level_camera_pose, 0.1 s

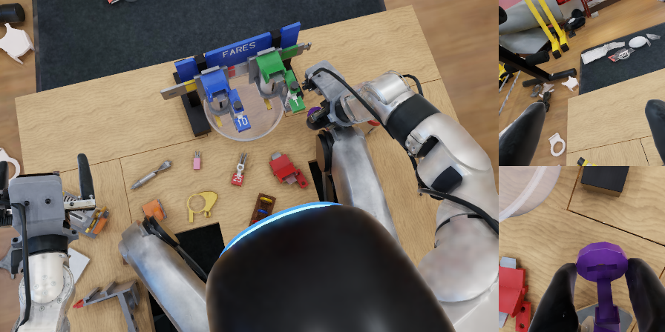R 140 719 261, -28 94 18, 82 14 56, 35. L -281 507 115, -28 26 93, 90 40 16, 83. Camera 942, 0 97 22, 100 0 0
R535680315472594518582514556035 L430627279472526593590540516083

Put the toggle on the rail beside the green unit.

R534679316471594519582514556000 L430627279472526593590540516085
